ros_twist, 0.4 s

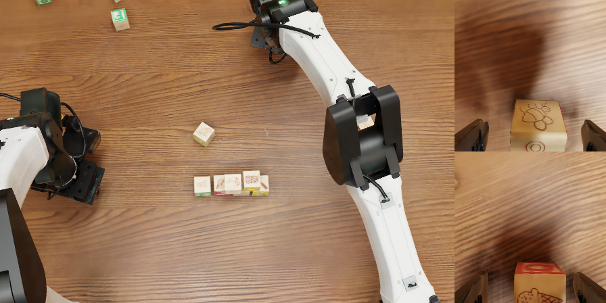R 575 -101 18, 41 -17 -89, -37 -93 1, 62. L 270 297 23, -2 -1 -100, -27 -96 1, 62. Camera 28 30 890, 33 -1 -94, -3 -100 0

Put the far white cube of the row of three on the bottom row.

right_twist: {linear: {x: 0.000, y: 0.001, z: 0.001}, angular: {x: 0.00, y: 0.00, z: 0.00}}
right_gripper: {position: 0.062}
left_twist: {linear: {x: 0.000, y: 0.000, z: 0.000}, angular: {x: 0.00, y: 0.00, z: -0.01}}
left_gripper: {position: 0.062}
